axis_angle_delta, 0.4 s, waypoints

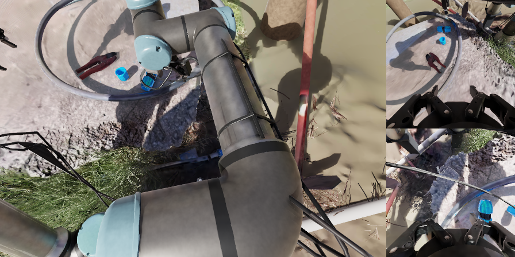R 536 123 453, 5 -2 -100, 11 99 -1, 87. L 471 681 561, 14 -32 -94, -99 -2 -14, 88. Camera 100 -105 1033, 39 18 -90, 20 -97 -11

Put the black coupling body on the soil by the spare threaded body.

right position: 3.1 12.1 -0.6; rotation: 0.26 -0.97 -0.01 1.7; gripper: 8.8
